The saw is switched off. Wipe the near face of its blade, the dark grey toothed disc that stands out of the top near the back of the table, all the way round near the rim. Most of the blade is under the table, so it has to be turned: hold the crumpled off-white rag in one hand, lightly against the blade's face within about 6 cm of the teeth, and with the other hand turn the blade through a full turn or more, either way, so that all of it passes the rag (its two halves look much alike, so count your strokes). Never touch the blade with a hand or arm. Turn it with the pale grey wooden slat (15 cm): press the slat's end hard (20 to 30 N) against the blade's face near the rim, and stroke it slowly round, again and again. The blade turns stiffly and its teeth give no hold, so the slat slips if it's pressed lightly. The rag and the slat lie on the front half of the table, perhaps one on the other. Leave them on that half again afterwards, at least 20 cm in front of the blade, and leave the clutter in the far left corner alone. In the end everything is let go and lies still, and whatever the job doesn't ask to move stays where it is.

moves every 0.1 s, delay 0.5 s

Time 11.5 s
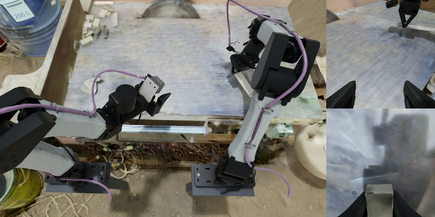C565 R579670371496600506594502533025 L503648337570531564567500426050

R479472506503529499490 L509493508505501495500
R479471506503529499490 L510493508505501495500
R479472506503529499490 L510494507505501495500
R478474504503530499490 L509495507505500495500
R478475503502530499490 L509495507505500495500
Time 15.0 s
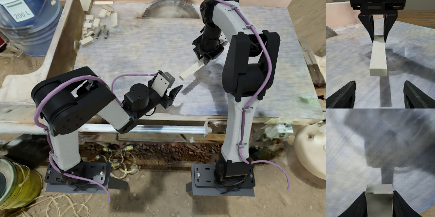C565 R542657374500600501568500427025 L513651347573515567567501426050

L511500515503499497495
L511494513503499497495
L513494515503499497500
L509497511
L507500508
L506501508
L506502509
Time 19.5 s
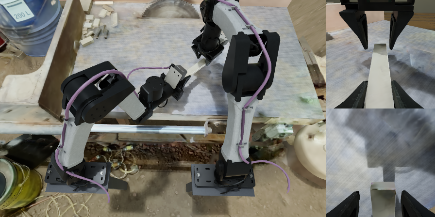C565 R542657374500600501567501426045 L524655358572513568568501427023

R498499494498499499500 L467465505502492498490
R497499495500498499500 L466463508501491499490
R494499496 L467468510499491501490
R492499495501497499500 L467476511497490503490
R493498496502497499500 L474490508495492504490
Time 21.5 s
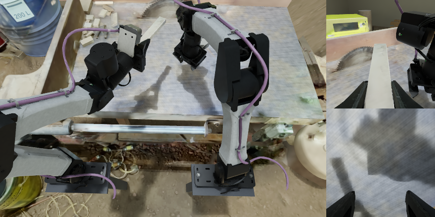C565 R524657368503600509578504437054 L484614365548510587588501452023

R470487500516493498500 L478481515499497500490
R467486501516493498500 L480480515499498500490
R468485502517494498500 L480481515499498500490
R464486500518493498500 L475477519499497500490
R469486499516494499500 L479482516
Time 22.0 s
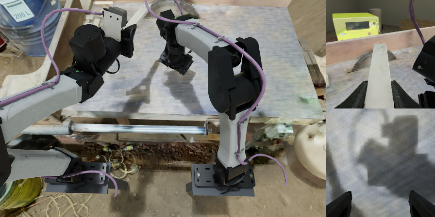C565 R512659365504598519584507447061 L474607372541511591591501459023

R467485500516494499508 L480486517498497501490
R467485501517494499508 L479492520497497501490
R463487500518493498505 L475491524496496501490
R470489500515494498500 L479493519497497501490
R469493499515494498505 L490498511
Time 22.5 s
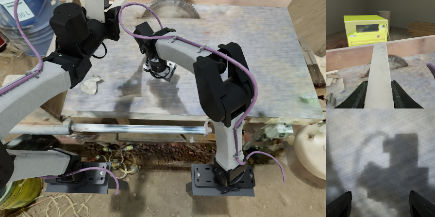C565 R495661360504595532592509461061 L462595380533508594594500467023

R469497500515494497500 L499504504497502501490
R464501499516493496500 L502507503497502501490
R469502498513493496500 L502505503
R467500499513493497500 L501503504
R465495501515492497500 L501502504
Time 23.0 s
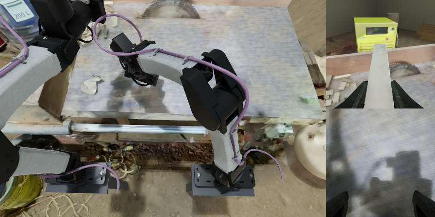C565 R480658358501589546596513474071 L454590386527509596596500473023

R458493502517491497500 L501502503
R463491502515492498500
R461490501515492499508
R461490502516492499508
R456490502518491498505
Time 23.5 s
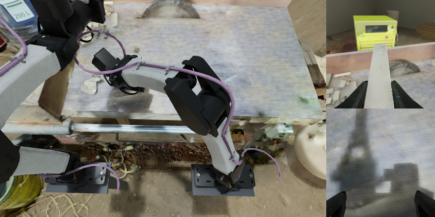C565 R469662354499584554598511484073 L454591386528511595596500472023

R464491501515493498500
R463491499515492498505
R462489501516492499500
R457489501517492499500
R463490500514493499500
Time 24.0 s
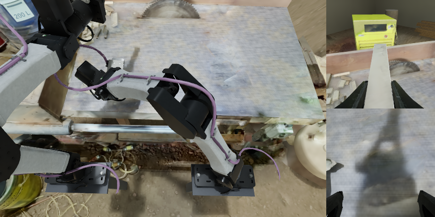C565 R455663352495577564600509497081 L454591387529512595596500471023

R467490499513494499500
R473488501512495499500
R475487503512496500500
R477489502511496500500
R480490501510496500500
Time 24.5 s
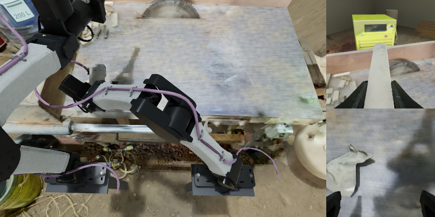C565 R440665349488568572599505511085 L454591387529512595596500471023

R483490501509497501500
R485489501509498501500
R485488502508499502500
R485488502508499502500
R485489501508498502500
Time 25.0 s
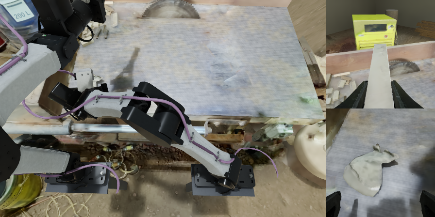C565 R430666347484562576598501519085 L454591387529512595596500471023

R488489501507499501500
R491490502506500501500
R493489502505500502500
R496490502505501502500
R496490502505501502500
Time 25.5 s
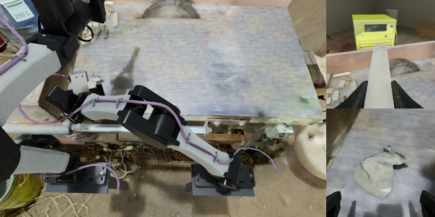C565 R426666347482559578597500523085 L454591387529512595596500471023

R496490502505501502500
R497492502504500502500
R497494501
R499496501
hold
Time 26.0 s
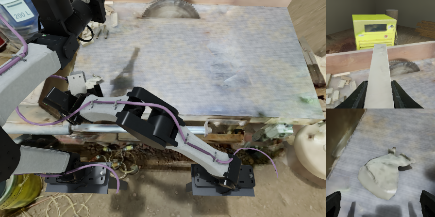C565 R424666347481558580597499524085 L454591387529512595596500471023

hold
hold
R502501499
R502501499
hold
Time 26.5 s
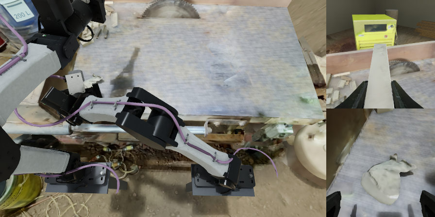C565 R423664347480554582597500524085 L454591387529512595596500471023

hold
R499497500
R499497500
R500497500
R496510506501504500500
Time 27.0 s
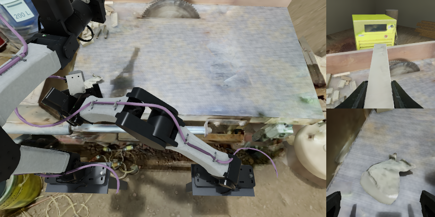C565 R424664347480554582597499524085 L454591387529512595596500471023

R493522511503506500500
R491529515504508500500
R497539514502507498500
R501537513501506498500
R502528513501505499500
R501518512502505501500
R500514511502504501500
R502514511501504501500
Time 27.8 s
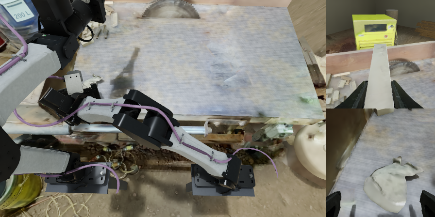C565 R420668350482552584598500521085 L454591387529512595596500471023

R502516512501503501500
R502515511501503501500
R502516511
R501516510
R501515510
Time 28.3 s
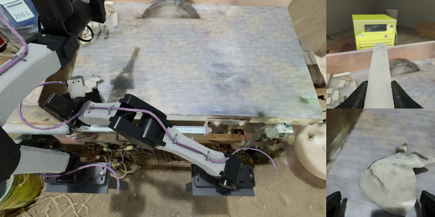C565 R419676351485551585598497519085 L454591387529512595596500471023

R502513509
R502510508
R502508507
R502508507
R501508506
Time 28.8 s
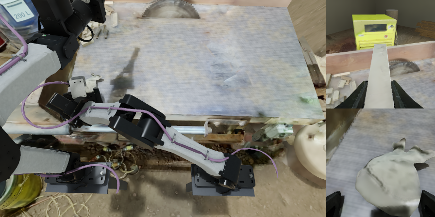C565 R419679353486551585598498518085 L454591387529512595596500471023

R502508505
R503507503
R503507501
R503507500
R503507500
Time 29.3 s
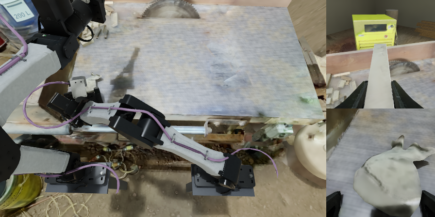C565 R419680354486550585599499517085 L454591387529512595596500471023

R503507499
R503507499
R503506499
R503506499
R503506499
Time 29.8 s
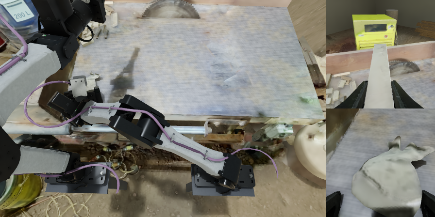C565 R419680355486549586599500516085 L454591387529512595596500471023

R503506499
R503506499
R503506499
R503506499
R503506499
R502505499
R502505499
R502505500
R502505500
R502504500
R502504499
R502504499
R502504499
R502504499
R502504499
R502504499
R502504499499500498460
R502504499499500498460
R501504499499499498460
R501504498499499498460
R501504498499499498462
R502504498499500498483
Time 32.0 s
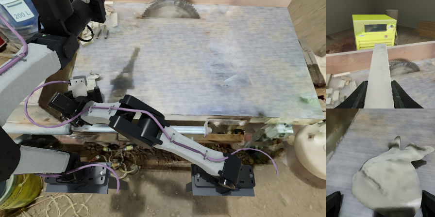C565 R419680355486549586599501515076 L454591387529512595596500471023

R502504498
R502503498
R502504498
R502504498
R502504498
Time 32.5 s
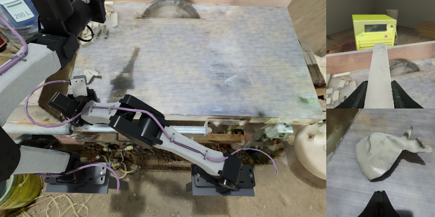C565 R419680355486549586599501516000 L454591387529512595596500471023

R502504498
R502504498
R502503498
R502504498
R502504498
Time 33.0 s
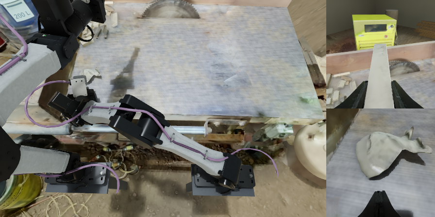C565 R419680355486549586599501516000 L454591387529512595596500471023

R502503498
R502503498
R502504498
R502504498
R502504498
R502504498
R504493498499492498514
R506482498499483498514
R507473500499476499523
R499468502499471501513
R492467508501469504515
R490466510502468506509
R491465512503468507512
R492463513504468507508
R494462515505468507512
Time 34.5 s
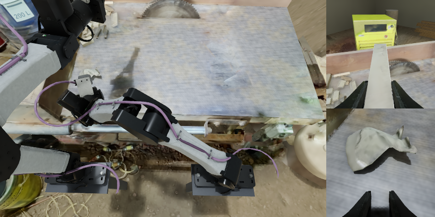C565 R425680355479552583596496527022 L454591387529512595596500471023

R496460515506469507509
R496458515507469508513
R497457514508469508509
R496456512507469508513
R496456512507469509509
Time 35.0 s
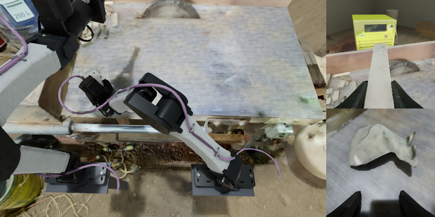C565 R429680358451558566580499560043 L454591387529512595596500471023

R495454512506469509513
R495453514507469509509
R489454510508477510505
R486454508509478511509
R485453508510479511509
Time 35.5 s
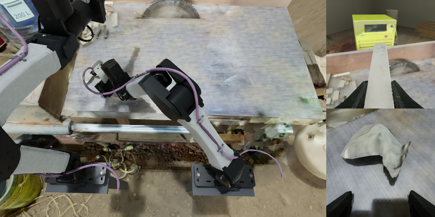C565 R434680364431558542553502585063 L454591387529512595596500471023

R483453509510479511505
R483454509511484511500
R486453511511485511508
R485453511511485511508
R486452514511485511505
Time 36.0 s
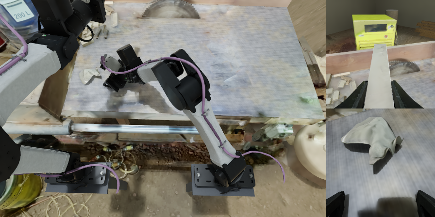C565 R440679368422560519529508596079 L454591387529512595596500471023

R488452515512485511500
R487453514512487511500
R484453511512490511500
R482453509512493511500
R481453509513496511500
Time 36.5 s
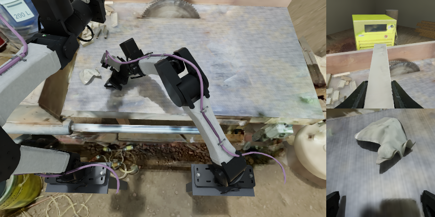C565 R441679368419558502510511599088 L454591387529512595596500471023

R481453511513497511500
R481453512513498511500
R483454514513498510500
R484457513512498510500
R486463510511499508500
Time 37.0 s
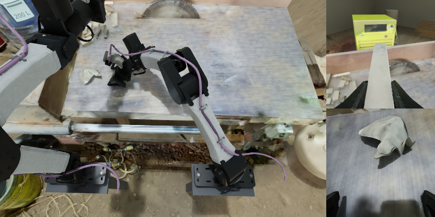C565 R443678369418557493500513599089 L454591387529512595596500471023

R490472506508499506500
R494479503506500504500
R497488502503500502500
R500497501
R502505500
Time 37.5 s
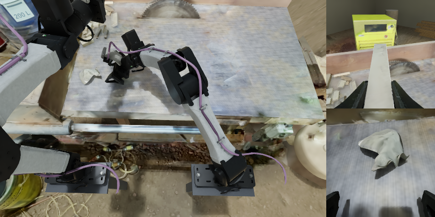C565 R441673371416554495499508600089 L454591387529512595596500471023

R503507499
R502507499
R502507499
R502507499
R502507499
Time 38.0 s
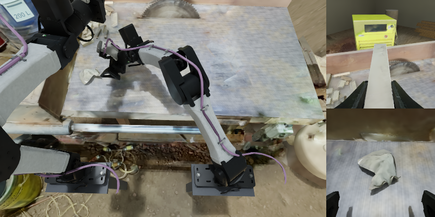C565 R438665373413549498497500600089 L454591387529512595596500471023

R502507499
R502507500
R502506500
R502505500
R501505500
R501504501
R501504501
R501504501
R500504500
R500504500
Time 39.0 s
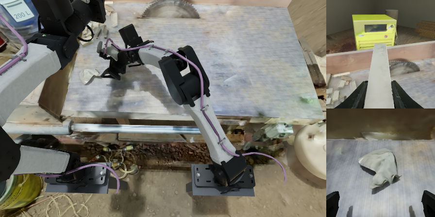C565 R438666372413550497497501600089 L454591387529512595596500471023

R500504500
R501504500
R500504500
R500503500
R500503500
R501503501
R501502501
R500501500
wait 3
R490509501
R480518501
R472525501500499500500
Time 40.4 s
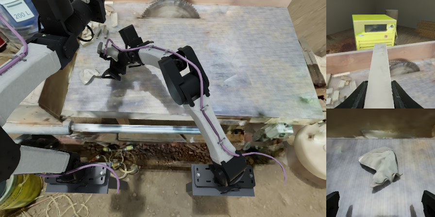C565 R438667372414550497497501600089 L454591387529512595596500471023

R469523499
R474511499
R479503501
R482499503502500502500
R484499503
R485502500
R486503498
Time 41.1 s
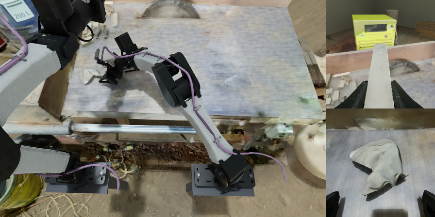C565 R432678372415552496496503600089 L454591387529512595596500471023

R487504497
R491505497
R491507496
R491508496
R490510495
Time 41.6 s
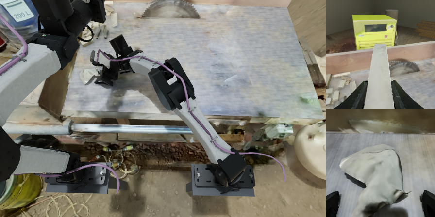C565 R426680374414550497496500600089 L454591387529512595596500471023

R493510494498500498500
R496511493497500498500
R498511494497500497500
R498511494497500497500
R498510494498499497500
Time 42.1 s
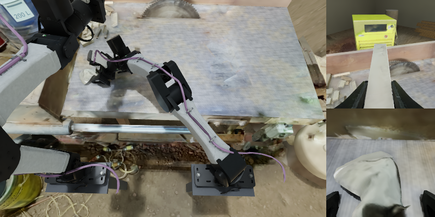C565 R423680375412548497496499600089 L454591387529512595596500471023

R498511493498499497500
R498510493498499498500
R499510494
R500510494
R500510495
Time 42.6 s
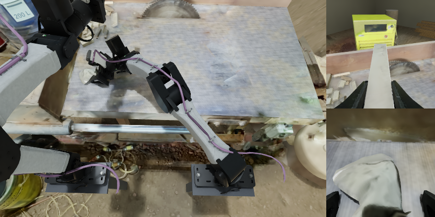C565 R422680375412548497497499600089 L454591387529512595596500471023

R501510495
R501509495
R501509496
R501509496
R501508496
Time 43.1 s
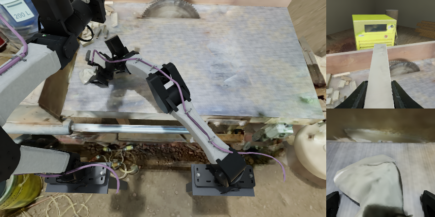C565 R422680374413548497496500600089 L454591387529512595596500471023

R501508497
R501508498
R501508498
R501507498
R502507498
R502507498
R502508498
R502507498
R502507498
R502507498
R502507498499500498460
R501507498499500498460
R503507501500502498460
R506506507500504497460
R507506509500504497460
R509506512500505496468
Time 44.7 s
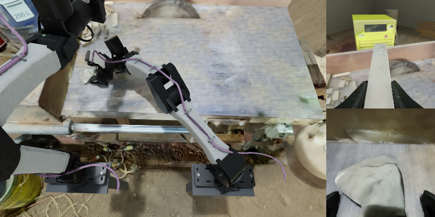C565 R421680373412548496495500600081 L454591387529512595596500471023

R508506512500505497468
R508506512500505497468
R508506512500505497490
R508506512500505497490
R508506512500505497490
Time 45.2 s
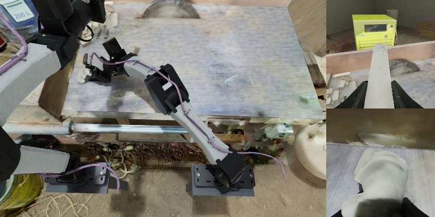C565 R419680370412546491491500600033 L454591387529512595596500471023

R508506512500505497490
R508506512500505497490
R508506512500505497490
R508506512500505497490
R508506512500505497490
R508506512500505497490
R508506512500505497490
R508506512500505497490
R508506512500505497490
R508506512500505497490
R517494512500509497490
R525481513499513498490
R531469514499515498490
R537469518499517500490
R543467526500519503490
R547466531501521505490
R549465536502522506490
R548464537503522507490
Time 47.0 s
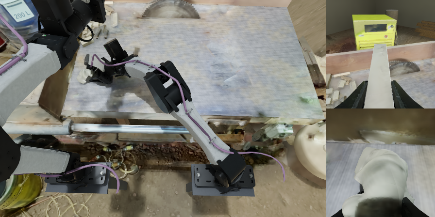C565 R423680368413549496496501600033 L454591387529512595596500471023

R548464537504522507490
R549463536504522508490
R549462536504522508490
R549462536504521508490
R550461535505521508490
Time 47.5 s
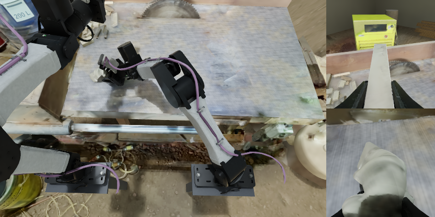C565 R437680370415551510513502599033 L454591387529512595596500471023

R550461534505521508490
R550460533505521508490
R549460534506521508490
R550459534506521508490
R550459533506520509490
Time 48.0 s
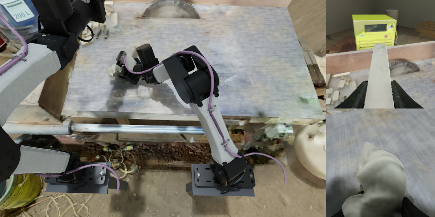C565 R455680376418550529534502594033 L454591387529512595596500471023

R550459536507520509490 L506512505
R550460537507520509490 L513524510501499500490
R549460538508520508490 L519536514502498500490
R548460540508519508490 L523544515
R547460542509518508490 L522540515502497500490
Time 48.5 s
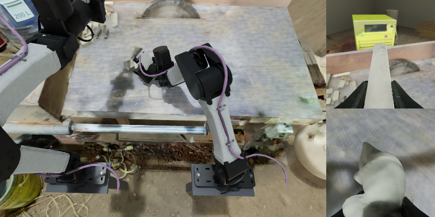C565 R472680382426548546554501584033 L454591387529512595596500471023

R546460544509517508490 L518531515505496499490
R543460545511515508490 L517527514507496498490
R540461546512514508490 L518528514506496498490
R538461548513513508490 L518529513506496498490
R540462548513514508490 L519530513506496498490
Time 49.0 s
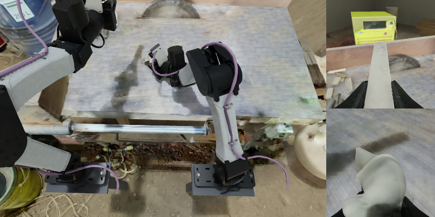C565 R489680390437547562570501571033 L460604391528514595596501471023

R541462548513514508490 L519530513506496498490
R543463547512515507490 L518530513505496498490
R544463546512515507490 L519529514505496498490
R544464545512515506490 L519524516506496497490
R544465544512514506490 L520520518507496497490
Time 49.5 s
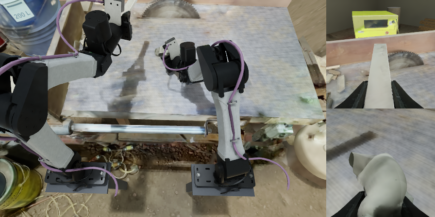C565 R505679403449543574582500557033 L469620398525510596597502474023

R545466545512514506490 L520519519508496497490
R545467544511514506490 L520520520507496497490
R546468544511514505490 L520522521506496497490
R541471544512512504490 L520523522505497498490
R536475544513511504490 L520524524505498498490
